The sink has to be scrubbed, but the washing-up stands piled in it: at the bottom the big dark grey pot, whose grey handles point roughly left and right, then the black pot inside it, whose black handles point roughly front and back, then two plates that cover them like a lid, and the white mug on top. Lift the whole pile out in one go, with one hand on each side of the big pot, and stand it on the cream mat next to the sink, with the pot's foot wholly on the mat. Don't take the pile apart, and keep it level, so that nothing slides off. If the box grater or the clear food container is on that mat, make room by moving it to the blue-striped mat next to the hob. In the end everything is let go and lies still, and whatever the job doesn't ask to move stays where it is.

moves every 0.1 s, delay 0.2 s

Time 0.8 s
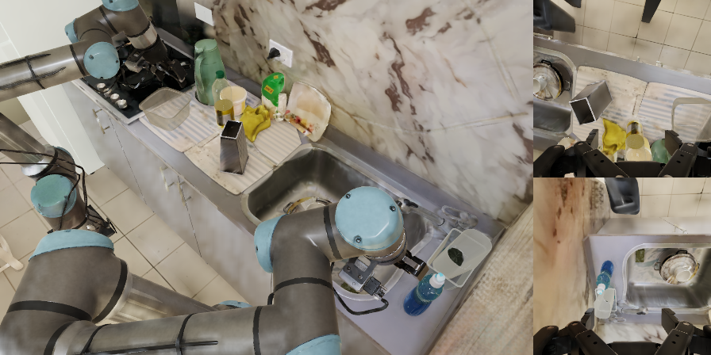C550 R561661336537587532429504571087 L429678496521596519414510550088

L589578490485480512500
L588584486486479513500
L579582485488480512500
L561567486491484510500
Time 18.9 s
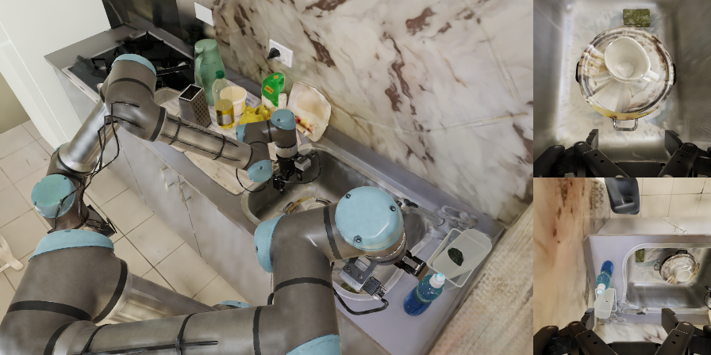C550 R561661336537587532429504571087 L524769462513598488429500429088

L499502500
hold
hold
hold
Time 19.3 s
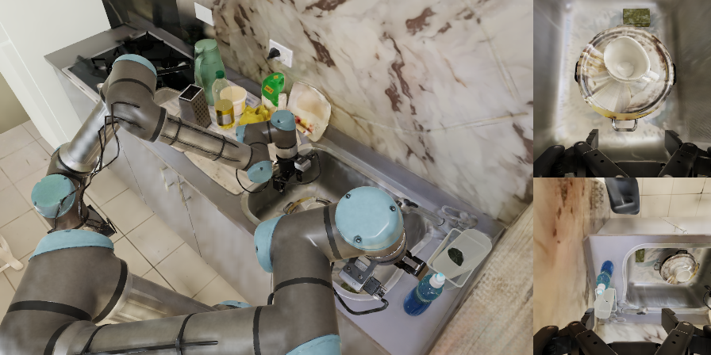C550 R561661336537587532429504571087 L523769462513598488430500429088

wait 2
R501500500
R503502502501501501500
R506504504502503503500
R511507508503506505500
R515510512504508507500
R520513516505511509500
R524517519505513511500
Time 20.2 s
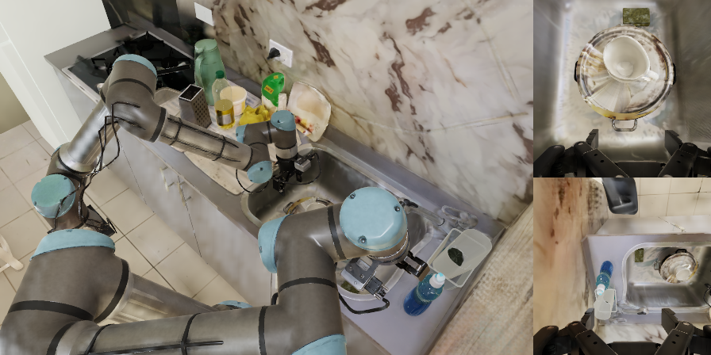C550 R563662338536588533431501573087 L523770462512598487430500429088

R527522524506515513500
R530527529506517515500
R532532534507519516500
R533537539506521518500
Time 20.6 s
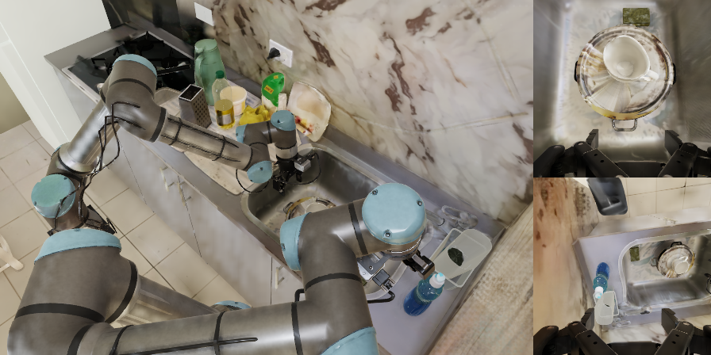C550 R568666341532589533439492579087 L523770462512598487430500429088

R533543544506523519500
R533548548505524520500
R531554553504526521500
R528560557503527521500
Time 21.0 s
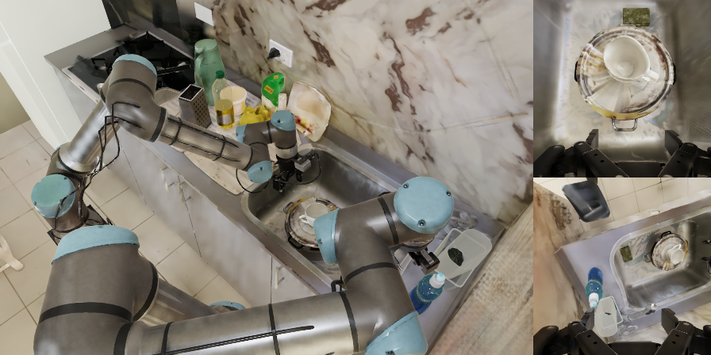C550 R575674350524591533455480587087 L523769462513598488430500429088

R525566561502528521500
R520572565501529521500
R515577567500529521500
R510581569498530521500
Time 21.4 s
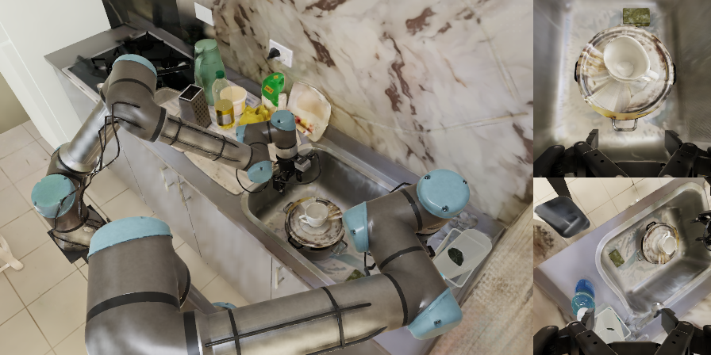C550 R583688363515594532480471594087 L523769462513598488430500429088

R504584570497530520500
R499587569496530519500
R493589568495529518500
R487591566494529517500
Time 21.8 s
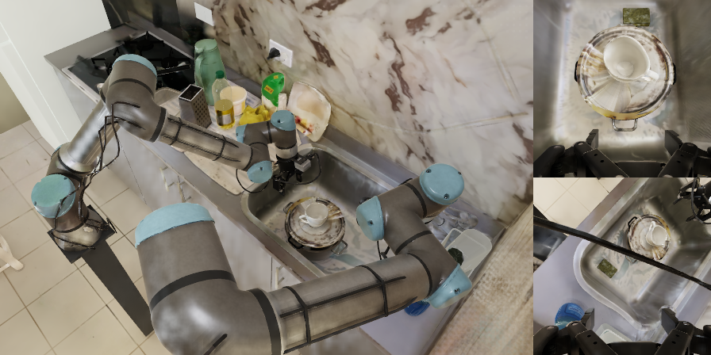C550 R586707379505596528509471595087 L523769462513598488430500429088

R482591563493528516500
R478590559492527514500
R474587554492526513500
R472584550492524511500
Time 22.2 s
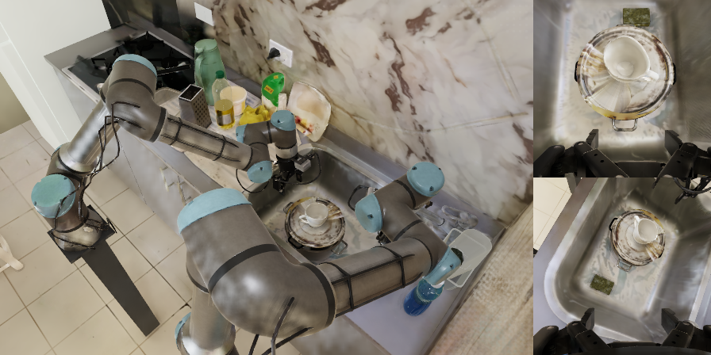C550 R583729395498597524535479591087 L523769462513598488430500429088

R471579544492522510500
R471573539492520509500
R471566534492518508500
R473558528493516506500
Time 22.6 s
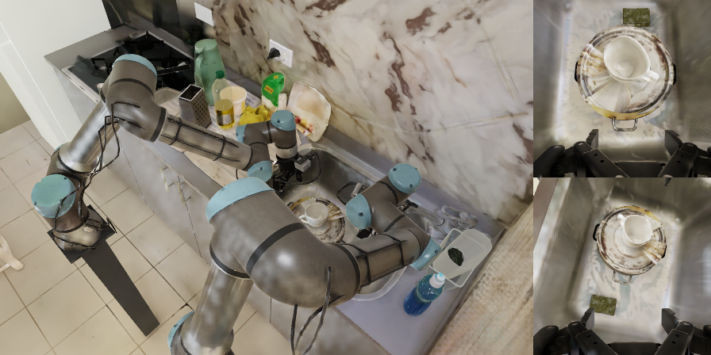C550 R576751409491598517557490582087 L523769462513598488430500429088

R476550523494514505500
R481540518495511504500
R486529513497508503500
R491518508498505502500
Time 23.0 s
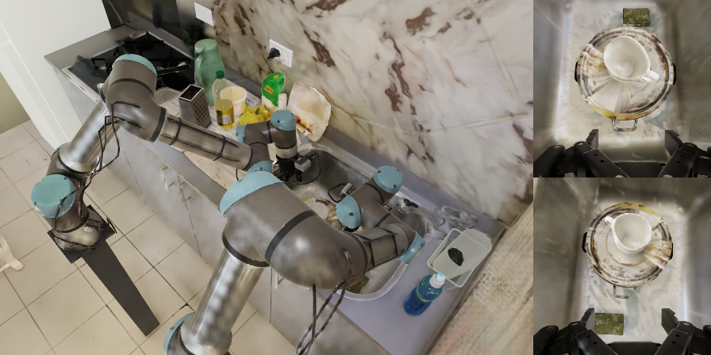C550 R571763415489598514566497575087 L523769462513598488430500429088

R495510505
R497505503
R499503502
R499502501
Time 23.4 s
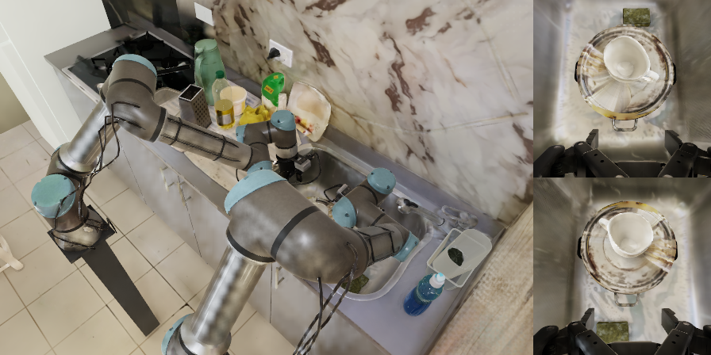C550 R568769417487598512570500571087 L523769462513598488430500429088

hold
hold
hold
hold
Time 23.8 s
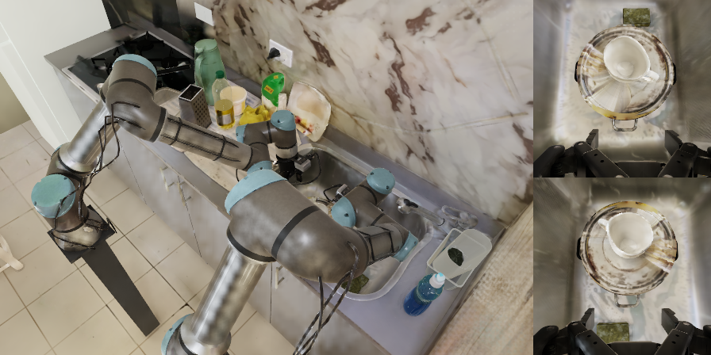C550 R568769417487598512570501571087 L523769462513598488430500429088

R500505500 L500506500
R501511501 L501512501
R501517501 L501517501
R500521501 L500523501
R500524501 L500525502
R500524501 L500526502
R500523501 L500525502
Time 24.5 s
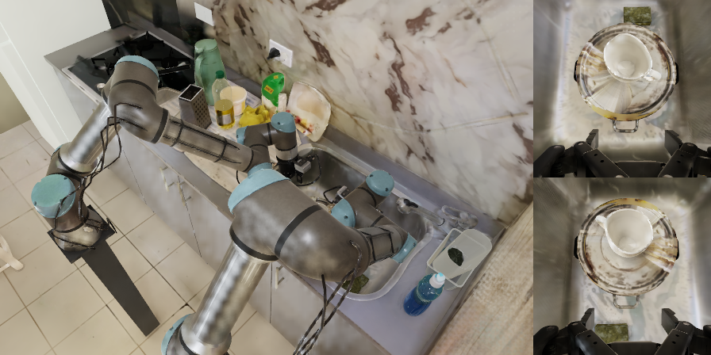C550 R568773418487598512570500571087 L524773462513598488430500429088

R500519500 L500521502
R499518500 L499519502
R499516500 L499518502
R499516500 L499517502
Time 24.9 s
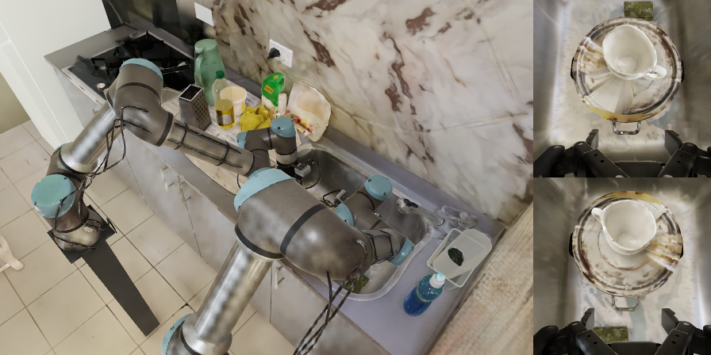C550 R568778418487598512570500571087 L524778462513598488430500429088

R499515500 L499517502
R500514500 L499516501
R500513500 L499515501
R500512500 L500514501
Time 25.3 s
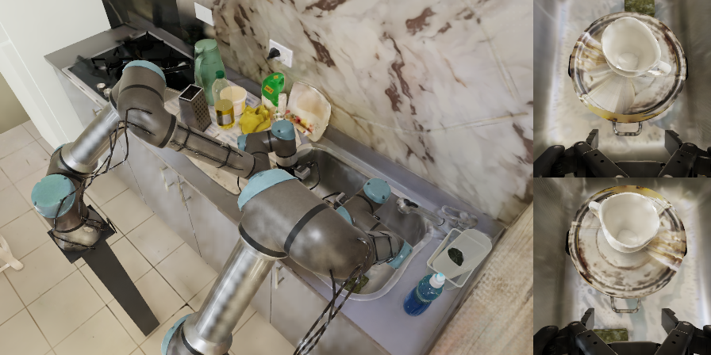C550 R568782418487598512570500571087 L524781463513598488430500429088

R499511500 L500513501
R499509500 L500512501
R499508500 L500510501
R499508500 L500509501
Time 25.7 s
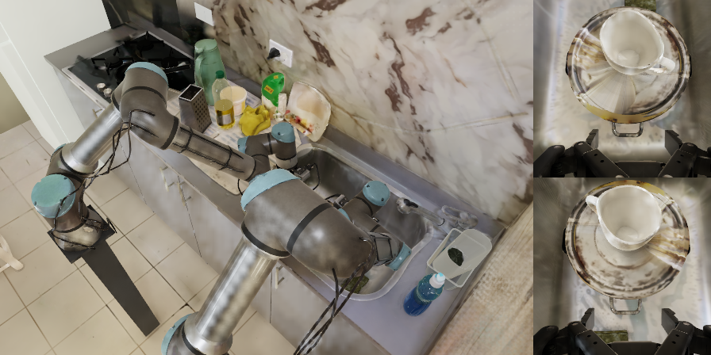C550 R568785418487598512570500571087 L524784463513598488430500429088

R499507499 L500508501
R500507499 L500508501
R500506499 L500507501
R500506499 L500507501
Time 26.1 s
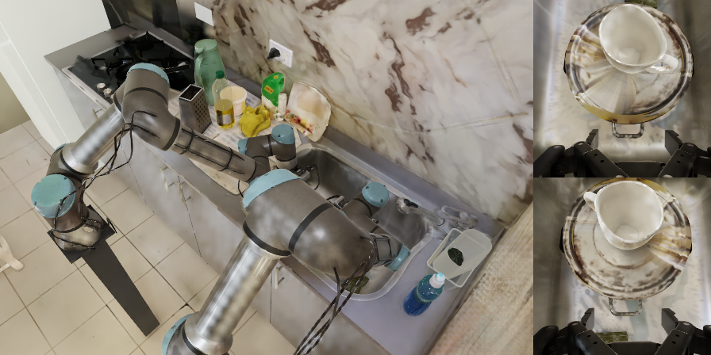C550 R568786419487598512570500571087 L524786463513598488430500429088

R500505499 L500507501
R500505500 L500506501
R500505500 L500506501
R500505500 L500506501
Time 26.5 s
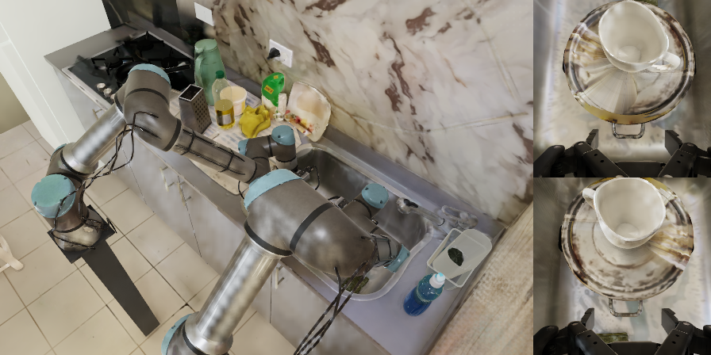C550 R568788419487598512570500571087 L524787463513598488430500429088

R500504500 L500506501
R500504500 L500506501
R500504500 L500506501
R500504500 L500506501
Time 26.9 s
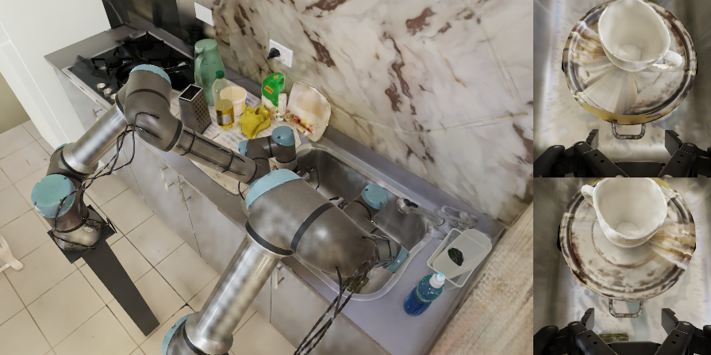C550 R568789419487598512570501571087 L524788463513598488430500429088

R500503500 L500506501
R500502500 L500505501
L500504501
L499503500
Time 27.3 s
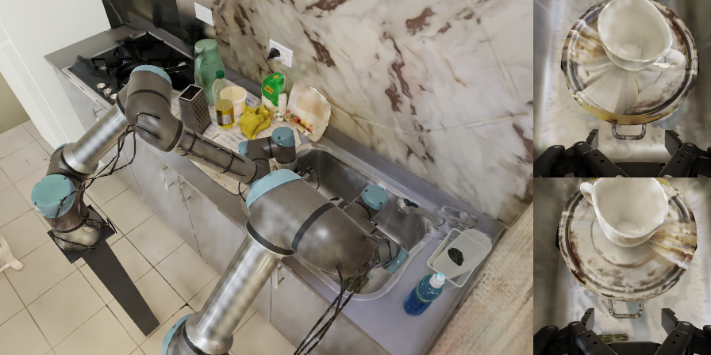C550 R568790419487598512570501571087 L524789463513598488430500429088

L499502500
L499502500
hold
hold
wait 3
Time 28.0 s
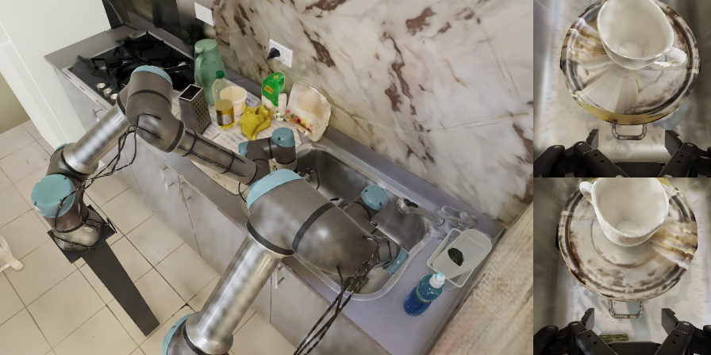C550 R568790419487598512570501571087 L524789463513598488430500429088

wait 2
R500506500 L501505500
R500512500 L501511500
R500518500 L501517500
R500522500 L501521500
R500519500 L501518500
R500520499 L501519500
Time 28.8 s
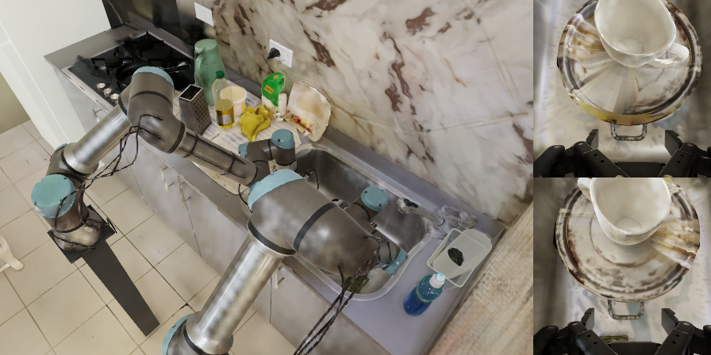C550 R568793419487598512570501571087 L524792463512598487430500429088

R500520499 L501520500
R500522499 L501521500
R500519499 L501518500
R500518499 L501517500
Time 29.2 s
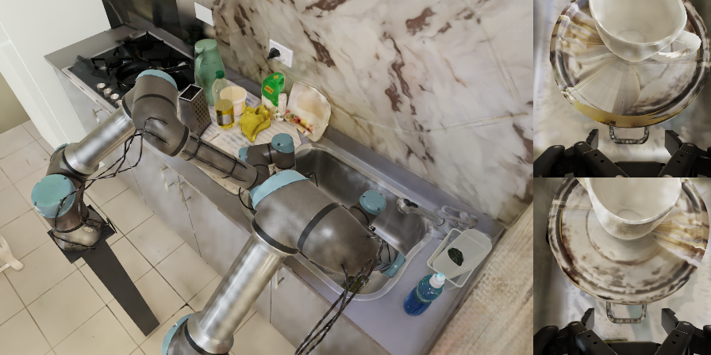C550 R568797419487598512570500571087 L524797463512598487430500429088

R500517500 L501516500
R500515500 L501514500
R501514500 L501513501
R501512500 L501511501
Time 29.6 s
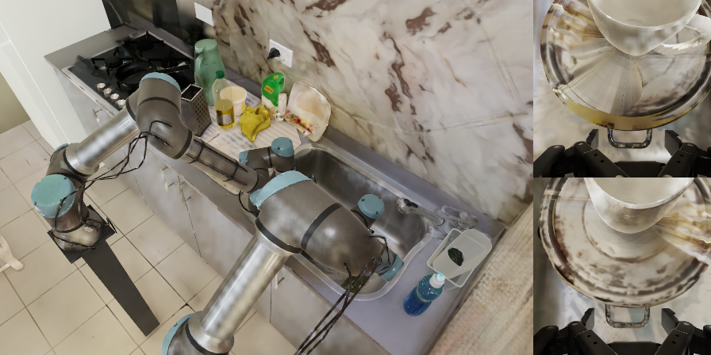C550 R568801418487598512570501571087 L524801463512598487430500429088

R501510500 L501510501
R501508500 L501508500
R501506500 L501506500
R501504500500501499460 L501504500500501500460
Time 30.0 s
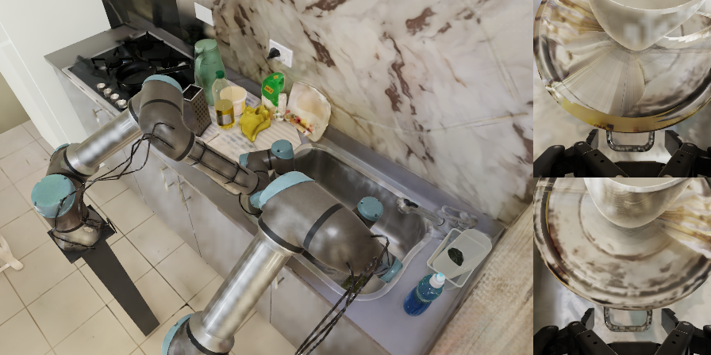C550 R568804419487598512570501571087 L524804463512598487430500429088

R500503500500501499460 L501502500500501500460
R500502500500501500460 L501501500500501500460
hold
R499501499500500500460 L501500500500500500460
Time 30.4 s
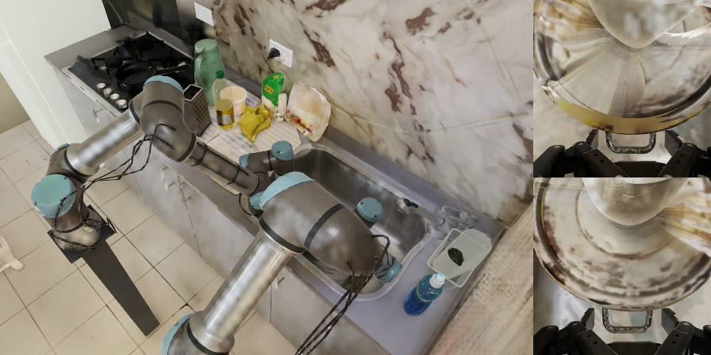C550 R569805419488598512571500571079 L524805463512598487429500429080

R499501499500500500460 L501500500500500500460
R499500499500500500460 L500500500500500500460
R499500499500500500460 L500500499500500500460
hold
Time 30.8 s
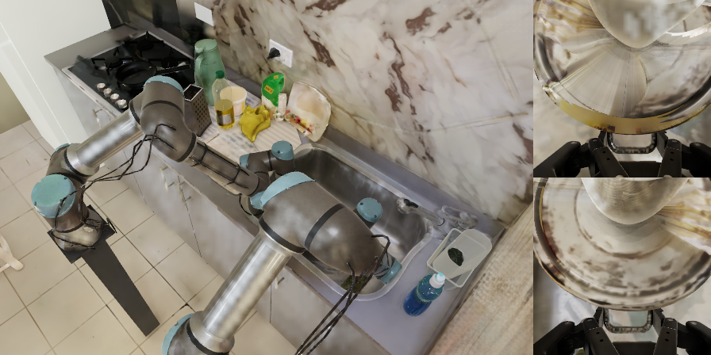C550 R569805419488598512571500570065 L524805464512598487429500430065

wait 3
R499498499 L500498500
R499496499 L500496500
R499490499 L500490500
R499484499 L500484500
R500479500 L501478500
R501474501 L502473501
R502476501 L503475501
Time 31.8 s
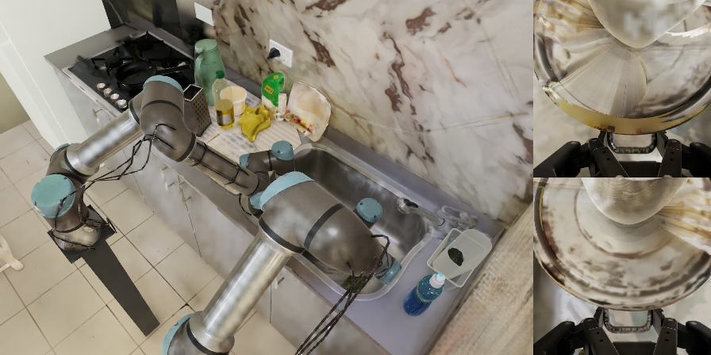C550 R568804418487598512571501570065 L524804463512598487429499430065

R501481501 L502480501
R501487501 L502486501
R501491501 L502490501
R501493501 L502493501
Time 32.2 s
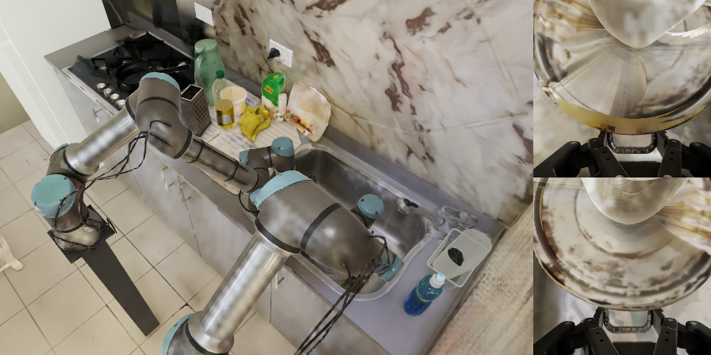C550 R568800418487598512571501570065 L524800463512599487429499430065

R501494501 L503494502
R501495501 L503495502
R501496501 L502496501
R501497501 L502497501
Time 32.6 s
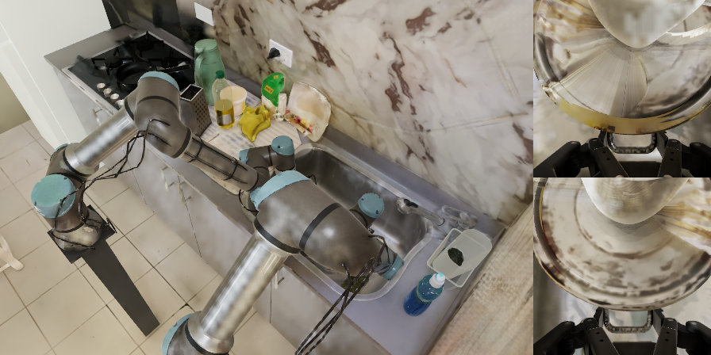C550 R568799418488599512571500570065 L524799463512598487429499430065

R501498501 L502498501
hold
hold
hold
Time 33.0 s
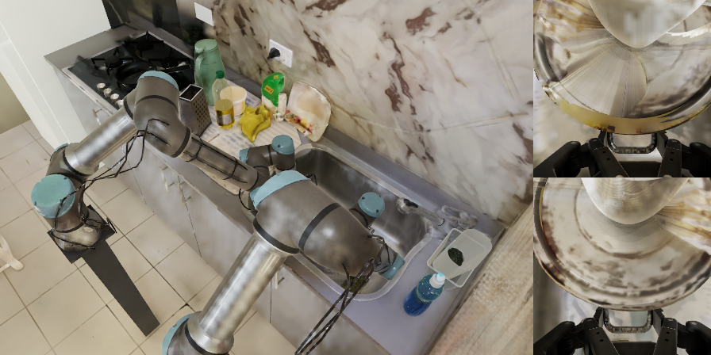C550 R568798418488599512571500570065 L524798463512598488429500430065

hold
R498497501 L499497501
R497494502 L498493502
R495489504 L496488504
R493485505 L494485505
R491482506 L492482506
R491480506 L491480506
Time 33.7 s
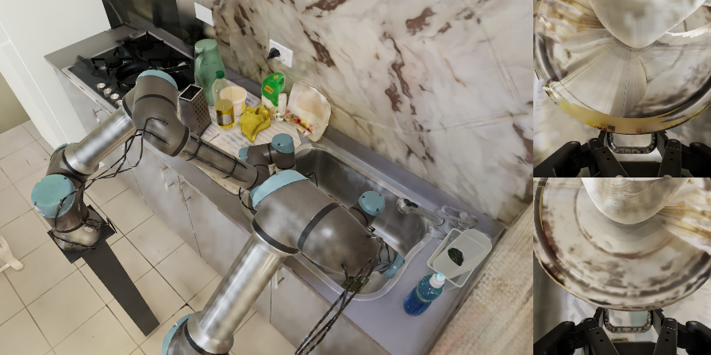C550 R568796419488599512571500570065 L524796464512598488429500430065

R490479507 L491480506
R490479507 L491479506
R490478507 L491479506
R492483506 L493483505
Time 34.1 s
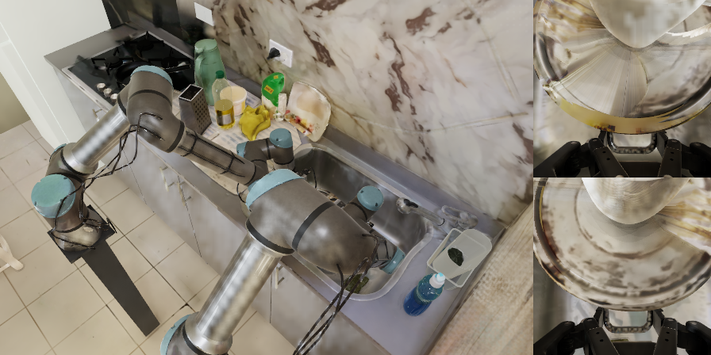C550 R566791420488599512571500570065 L522790465512598488429500430065

R492482506 L493483505
R492482506 L493483505
R492481506 L492482505
R491479507 L492480506
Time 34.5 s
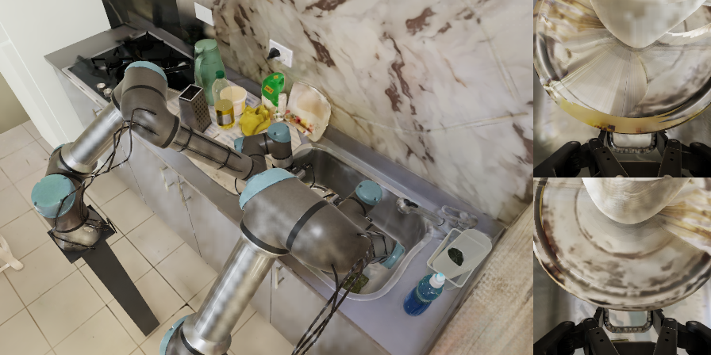C550 R565787421488599512571500570065 L520786466512598488429500430065

R491479507 L492480506
R491478507 L491479506
R491478507 L491479506
R492482506 L493483505
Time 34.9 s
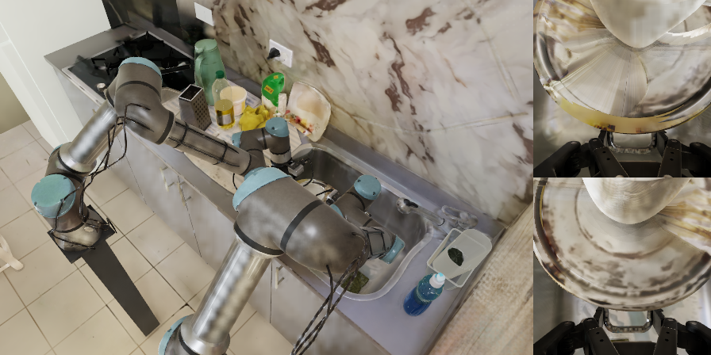C550 R563781423488599512571500570065 L518780468512598488429500430065

R492482506 L493483505
R492482506 L493483505
R492481507 L492482505
R492479507 L492481505
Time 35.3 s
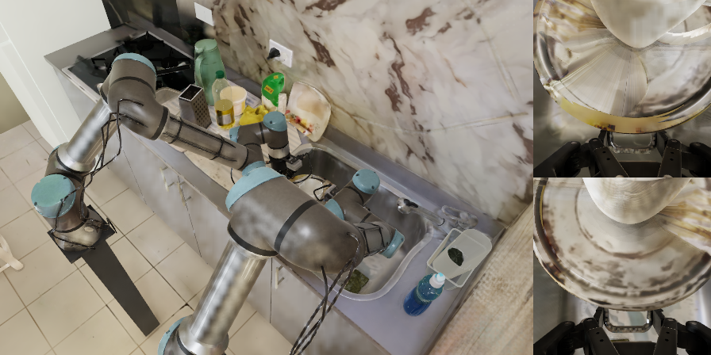C550 R561776424488599512571500570065 L517776469512598488429500430065

R491479508 L491480505
R491478508 L491479505
R491478508 L491479506
R493482506 L493483504
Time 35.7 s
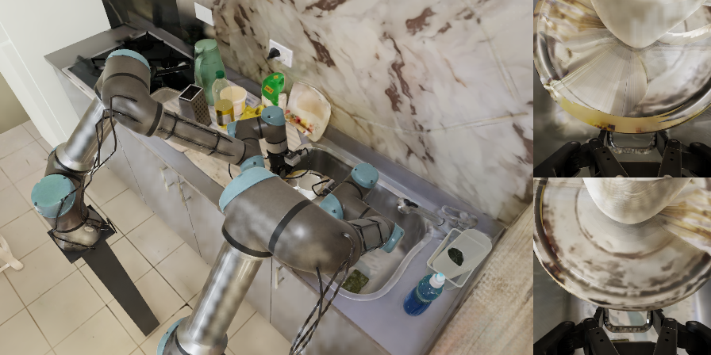C550 R559771425488599512571500570065 L515771471512598488429500429065

R493482506 L493483504
R493482506 L493483504
R492480507 L493482505
R492479507 L492481505
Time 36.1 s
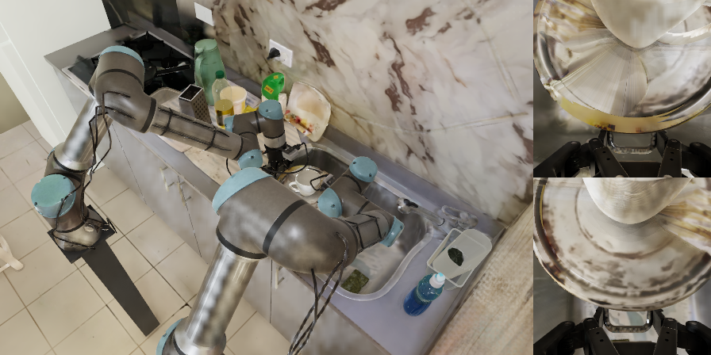C550 R558767426488599512571500570065 L513766472512598488429500429065

R491478508 L492480505
R491478508 L491480505
R491478508 L491479505
R493482507 L493484504
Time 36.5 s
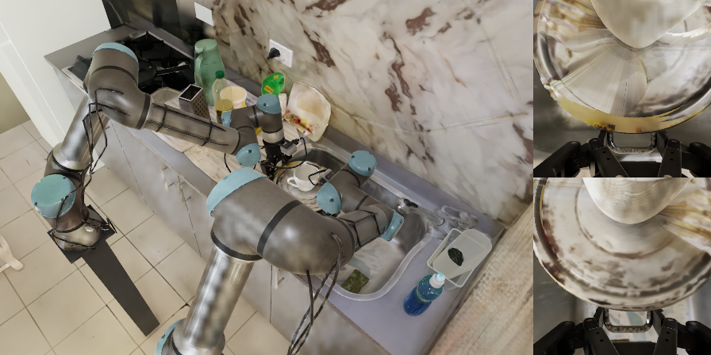C550 R556761428488599512571500570065 L511761473512598488429500429065

R493482507500499500490 L493484504
R493482507 L492484504500499500490
R492480508 L491482504
R492479509500498500490 L491481505
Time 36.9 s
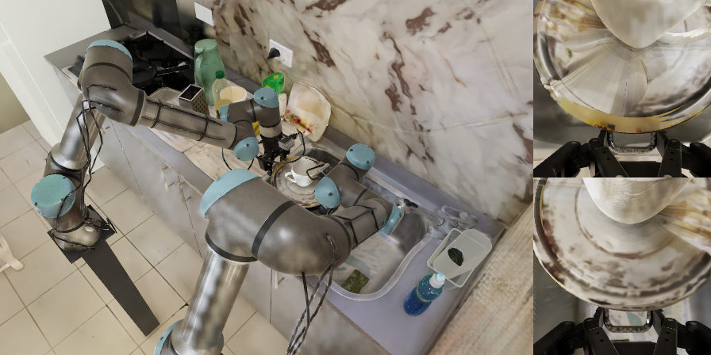C550 R554757429488599512571500570065 L510756474512598488429500429065

R491478509 L490480505
R491478509 L490480505499499500490
R491478509 L490480505
R492482508 L492485504
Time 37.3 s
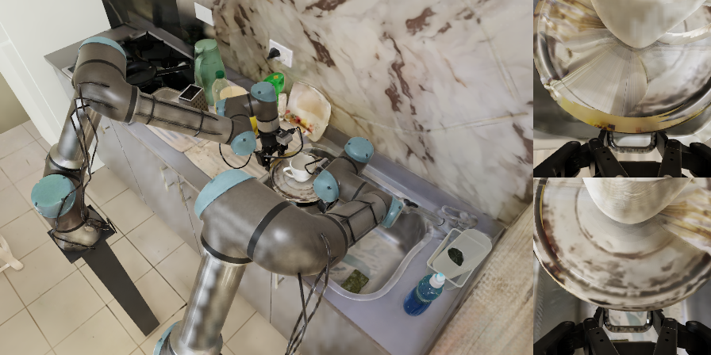C550 R552752431488599512570500571065 L508751476513598488430500429065

R491485510500498500490 L490487505499499500490
R489487511 L487489507500498500490
R487487513 L485489508
R485487515500498500490 L483489509
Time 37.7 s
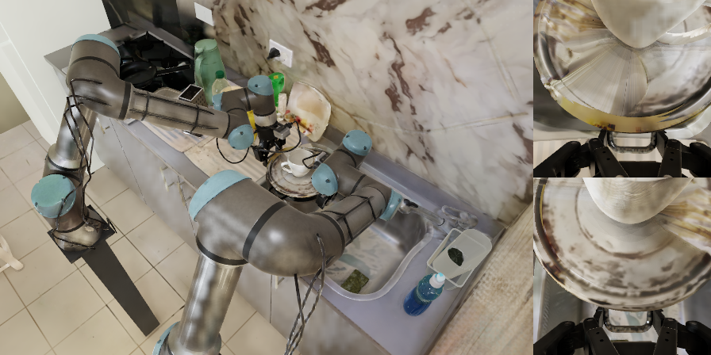C550 R551748432488599511570500572065 L505747477513598488430500428065

R485487516500498500490 L482489510500498500490
R484487516500498501490 L482489510
R484487516500497501490 L482490510500498501490
R487490513 L485493508
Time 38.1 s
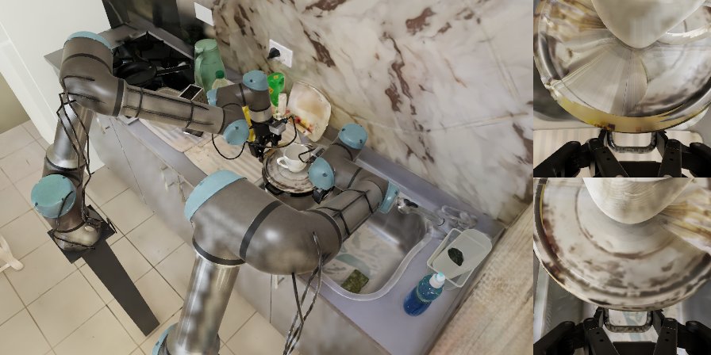C550 R547745435488599511568500573065 L502744479513598488432500427065

R486494514 L484496508500498501490
R485497515500498500490 L483499509
R483500517500498500490 L481500510499498500490
R482501518500497500490 L480501511499497500490
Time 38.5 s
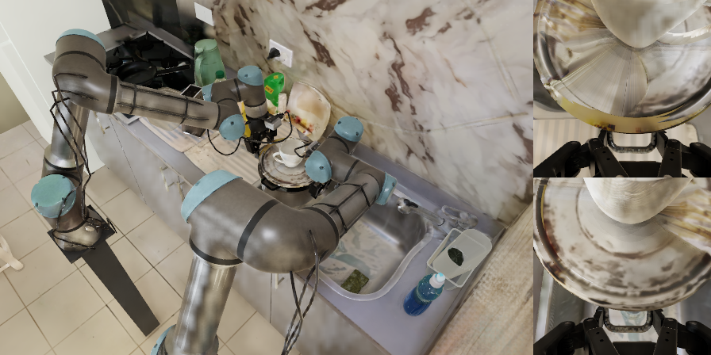C550 R544741439487599511567501574065 L497741482513598489433500426065

R482501518 L479501511
R482501518500497500490 L479501511499497500490
R482501519 L479502511
R485502516 L482502509
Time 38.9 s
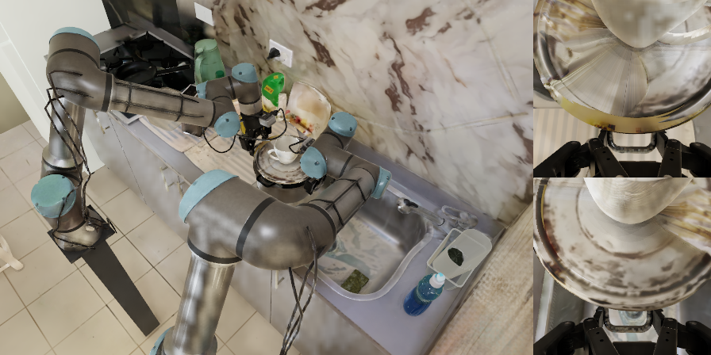C550 R540741442487599511565500576065 L492741485513598489435500424065

R485502516500498500490 L482502509500498500490
R484502516500497500490 L482502509
R484502517 L481502510500497500490
R483503518500497501490 L480503511
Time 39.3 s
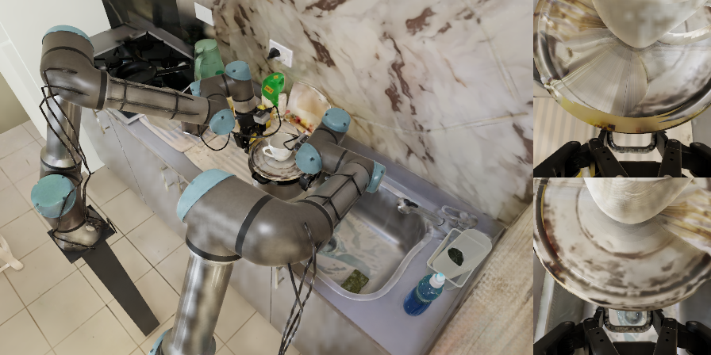C550 R537741446487599510564500577065 L488740487514598489436500423065

R482503519500497501490 L479503511500497500490
R481503519500497501490 L479503511
R481503519500497501490 L478503512500497500490
R484503516 L482503510
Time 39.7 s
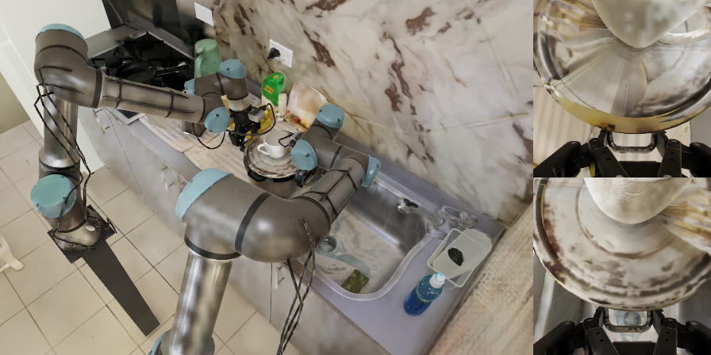C550 R533741449487599510562500578065 L484740490514598489438500422065

R484503516 L482503510
R484503516500498500490 L482502510500498500490
R483503517 L481502511
R482503518500497500490 L480502511500498500490
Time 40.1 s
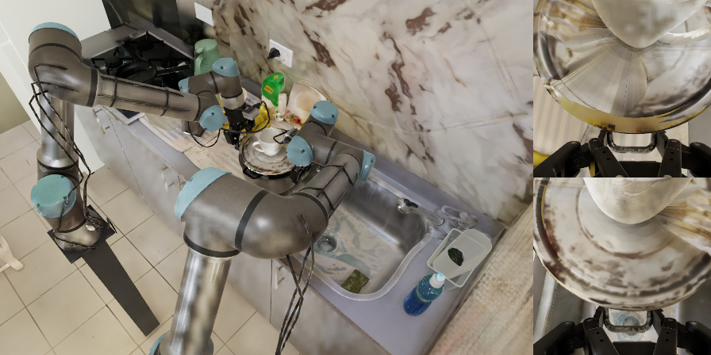C550 R529741453486599510561501580065 L479740492514598490439500420065

R481503519 L479503511499497500490
R481503519500497500490 L479503511
R481503519 L479503511
R484503516 L482503509499498500490
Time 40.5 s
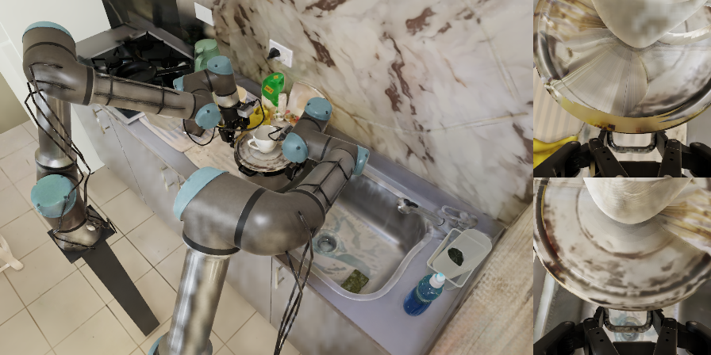C550 R524741457486599510559500581065 L473740496514598490441500419065

R484503516500498500490 L482502509
R484503516 L482502509500498500490
R483502517500498500490 L481502510
R482503518500498500490 L480503511500498500490
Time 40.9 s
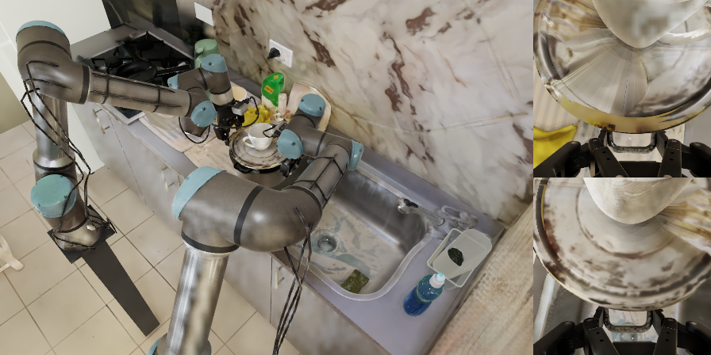C550 R521741461486599509558500582065 L469740498515598490443500418065

R482503518500498500490 L480503512
R481503518500498501490 L480503512500498500490
R481503518500498501490 L479503512
R484503515 L483503509
